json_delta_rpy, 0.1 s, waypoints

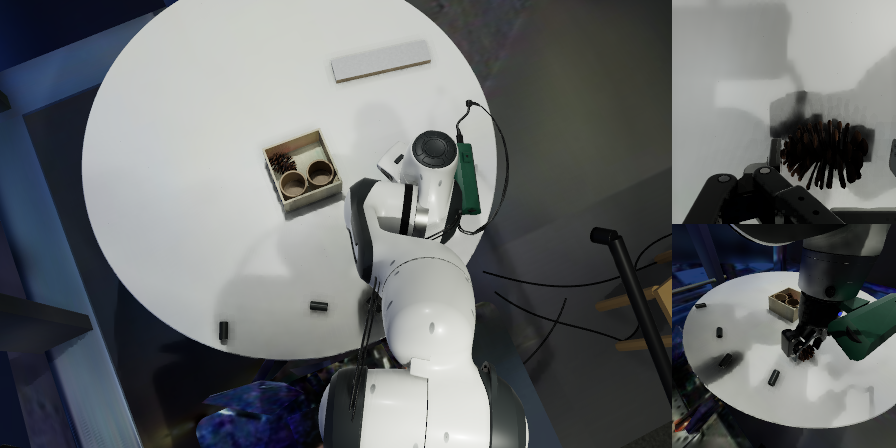R 452 -264 35, -1 -3 -100, -95 33 0, 74. Camera 203 19 1212, 23 -10 -97, -38 -92 0

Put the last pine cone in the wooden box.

{"arm": {"position": {"x": 7.1, "y": 0.7, "z": -7.2}, "rotation": {"roll": 1.4, "pitch": -0.5, "yaw": -0.4}, "grip": 0.83}}
